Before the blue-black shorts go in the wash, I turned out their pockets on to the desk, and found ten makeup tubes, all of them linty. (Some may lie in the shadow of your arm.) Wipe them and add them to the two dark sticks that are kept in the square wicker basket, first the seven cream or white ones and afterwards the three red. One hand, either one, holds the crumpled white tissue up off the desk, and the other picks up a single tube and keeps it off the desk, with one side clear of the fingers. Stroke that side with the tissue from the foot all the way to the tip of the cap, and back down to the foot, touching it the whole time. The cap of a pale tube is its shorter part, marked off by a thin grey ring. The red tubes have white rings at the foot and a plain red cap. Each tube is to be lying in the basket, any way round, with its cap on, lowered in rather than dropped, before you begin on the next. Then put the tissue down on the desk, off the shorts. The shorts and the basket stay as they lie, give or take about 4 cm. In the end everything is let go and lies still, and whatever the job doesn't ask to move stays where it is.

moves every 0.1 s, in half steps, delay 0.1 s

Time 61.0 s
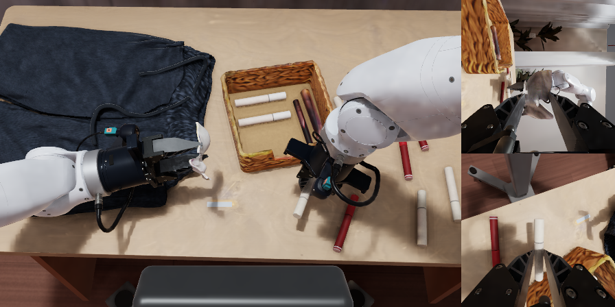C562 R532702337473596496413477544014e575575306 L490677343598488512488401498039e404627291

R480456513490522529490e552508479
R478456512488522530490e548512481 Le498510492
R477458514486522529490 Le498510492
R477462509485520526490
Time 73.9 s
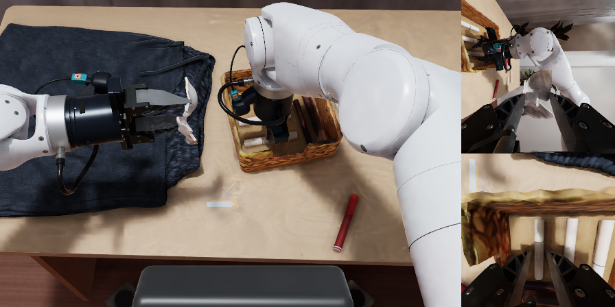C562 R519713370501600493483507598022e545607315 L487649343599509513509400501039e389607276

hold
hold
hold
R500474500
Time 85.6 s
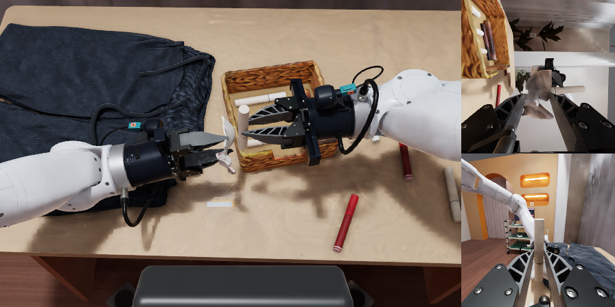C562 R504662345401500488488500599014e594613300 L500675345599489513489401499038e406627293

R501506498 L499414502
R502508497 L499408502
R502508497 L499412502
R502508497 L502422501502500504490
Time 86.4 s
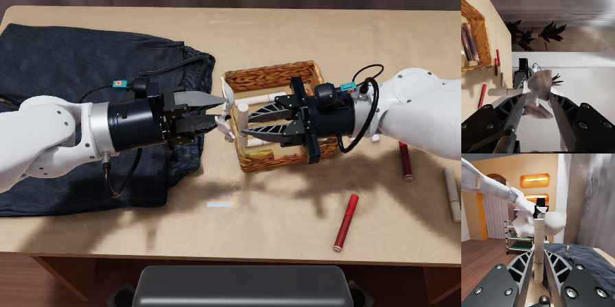C562 R504662345401499488488500599014e594613300 L501651345599501513500400501038e395612286

R501506498 L501484498500502514490e490488486
R501504498 L500492500500500507490
L500494500
hold
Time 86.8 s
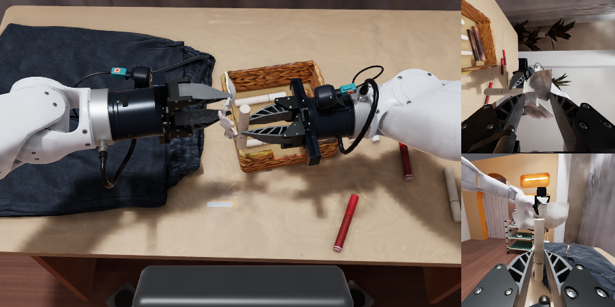C562 R504662345401500488488500599014e594613300 L501648345599509513509400501038e393609284

L501496498
L500500500
L500500500
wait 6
R522502514504500491490 L479510499499500497490
R544504528507502478490 L460520495500500493490
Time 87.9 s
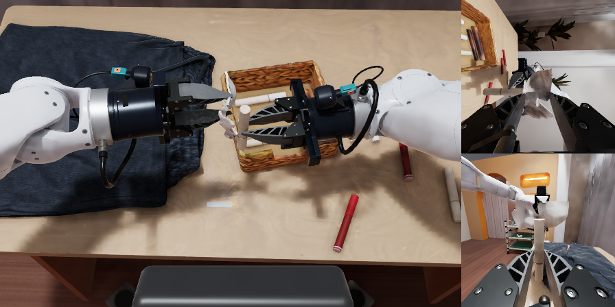C562 R504663345401501487487500599014e594612300 L501648345599509512509400501038e393609283

R543504547509504472490 L456550498500498493490
R530506553510504471490 L465570499499498494490
R516506541510502478490 L478564497498498496490
R511508545509502475490 L485562497497500493490
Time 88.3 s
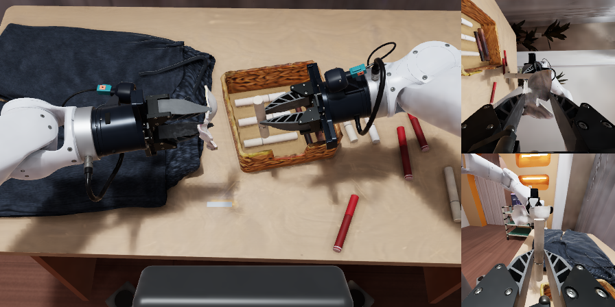C562 R511666351402519489489499599014e594607300 L494655344599503512503400499038e393612283

R513516556509502468490 L488570497499500490490
R509514563513502465490 L491572496498500492490
R505518565513504465490 L492562495498500492490
R503522562511502464490 L494550498498500492490
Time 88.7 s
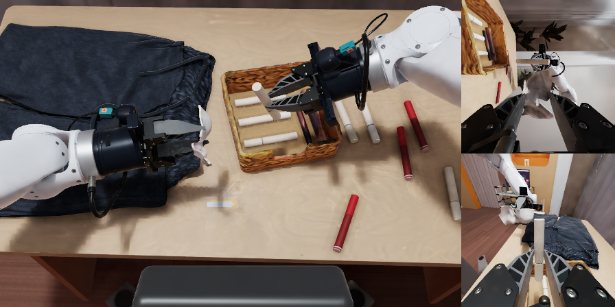C562 R514670363410543493490494599014e589602304 L491668344599495512495400499038e397620287

R502528556511502464490 L494548498498500492490
R498534551511502464490e460494521 L494538498500500493490
R498540547511502464490e458498520 L495536497499500494490
R496542543510502466490 L498522499
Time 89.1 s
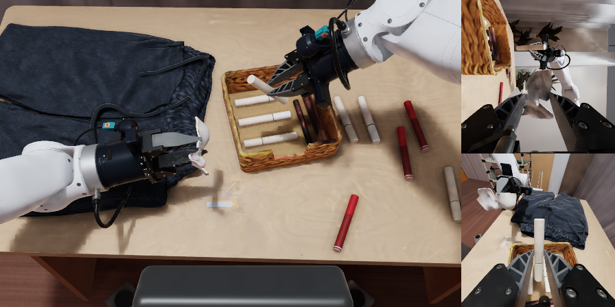C562 R515677372423564498490491599014e582599308 L490674344599489512489401498038e402626289

R499550535509500465490 L501512498
R495550533511502464490 L499504497
R496554528511502464490 L498504499e498508492
R494554520509500465490 Le498508492
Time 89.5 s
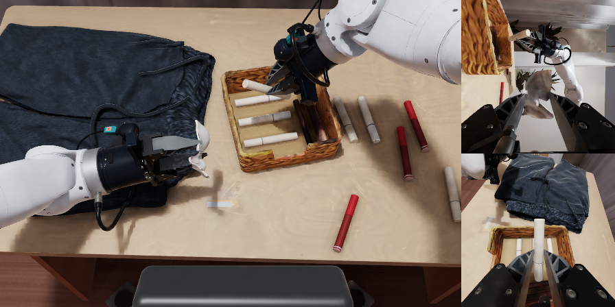C562 R516690381445583506489486598014e571599313 L490677344598487512487401499038e403628290

R494554520510500466490
R493554514510500466490
R494548513509502465490
R493540510509502465490
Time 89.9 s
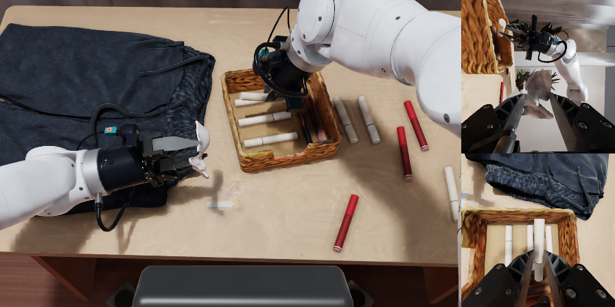C562 R516700384465593512487482598014e562600315 L490677344598487512487401499038e403629289

R492534509510500466490
R491520503506498480490
R491516503504500483490
R502518508506502480490
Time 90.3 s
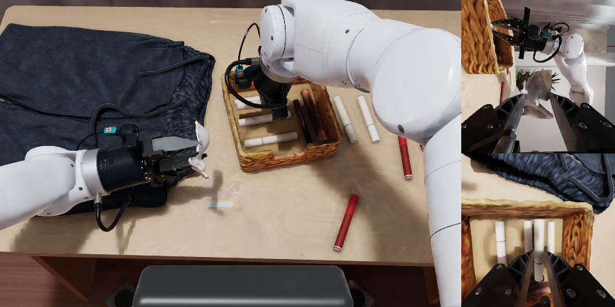C562 R516707386486597518484480597014e552602316 L490677344598487512487401499038e403629289

R493516503504500486490
R493512503502500494490
R498510506
R498512506
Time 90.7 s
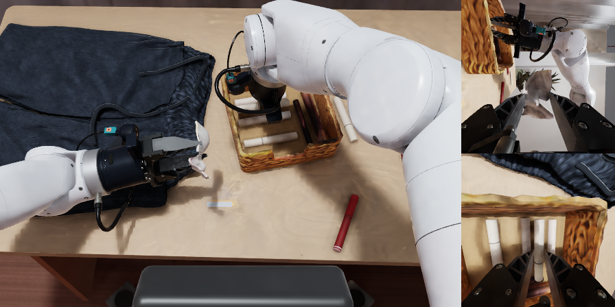C562 R516710387496598520484479596014e547604315 L490677344598487512487401499038e403629289

R498514503
R498514503
R498508503
R498502503
